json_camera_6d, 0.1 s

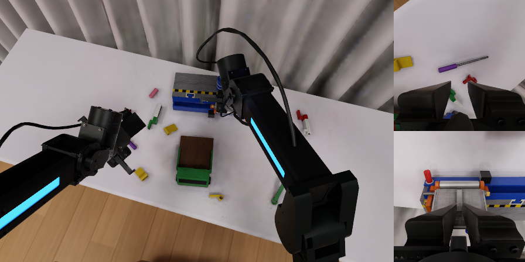R 97 -73 742, 4 -1 100, -99 -10 4, 8. L -219 31 685, -12 -6 99, -63 -77 -12, 24. Camera 763, 0 -39 -92
{"right": {"position": [0.097, -0.073, 0.742], "rotation": [-0.095, 0.995, 0.012, -0.995, -0.096, 0.038], "gripper": 0.008}, "left": {"position": [-0.219, 0.031, 0.685], "rotation": [-0.770, 0.636, -0.050, -0.627, -0.769, -0.123], "gripper": 0.024}}

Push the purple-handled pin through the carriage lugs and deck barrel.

{"right": {"position": [0.097, -0.073, 0.742], "rotation": [-0.097, 0.995, 0.012, -0.995, -0.097, 0.039], "gripper": 0.000}, "left": {"position": [-0.210, 0.037, 0.699], "rotation": [-0.931, 0.333, -0.151, -0.326, -0.943, -0.066], "gripper": 0.025}}
